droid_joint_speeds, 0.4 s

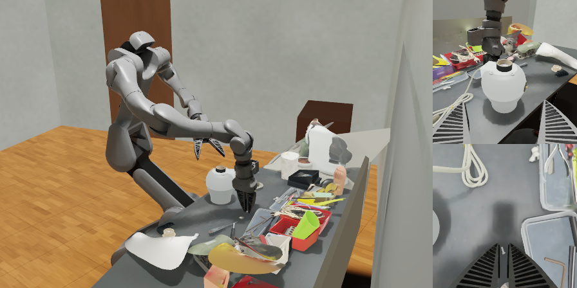R joints -11 -34 -79 -78 9 -49 57, 548 -120 2, 4 19 -98, 98 -21 0, 13. L joints 132 61 -10 -140 -31 8 -10, 309 66 144, 55 -70 -47, -79 -62 0, 119. Camera 968 -1667 884, -32 88 -34, 94 34 0

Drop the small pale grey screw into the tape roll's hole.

[0.00, -0.01, 0.00, -0.02, 0.00, 0.00, 0.00, 1.00, 0.00, 0.00, 0.00, 0.00, 0.00, 0.00, 0.00, 0.00]
